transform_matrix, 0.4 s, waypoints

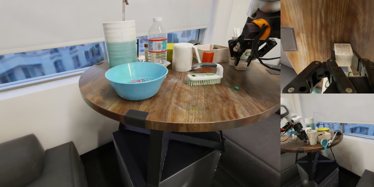R 410 -118 27, 21 -27 -94, 79 61 0, 30. Camera 197 490 193, 74 -48 -47, -57 -82 -6
matrix: -0.575 0.791 0.208 0.410 0.743 0.612 -0.272 -0.118 -0.342 -0.002 -0.940 0.027; gripper: 0.030

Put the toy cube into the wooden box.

matrix: -0.576 0.791 0.206 0.396 0.743 0.612 -0.270 -0.096 -0.340 -0.003 -0.941 0.081; gripper: 0.000
